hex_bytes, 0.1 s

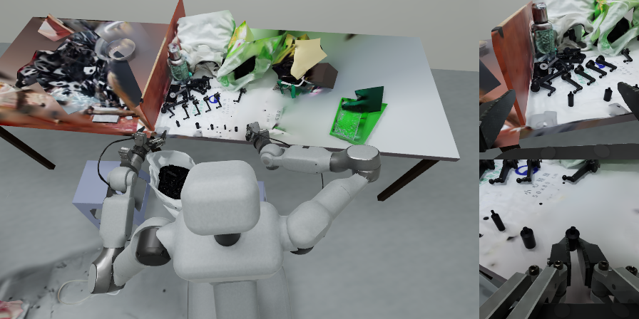R 26 1087 780, -28 50 82, 95 -1 32, 12. L -397 960 688, 21 24 95, 98 0 -22, 100. Camera 1136, -2 88 48, 100 2 0

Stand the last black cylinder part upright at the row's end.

7B47FE83880180D7F8FFF800800800800800800000
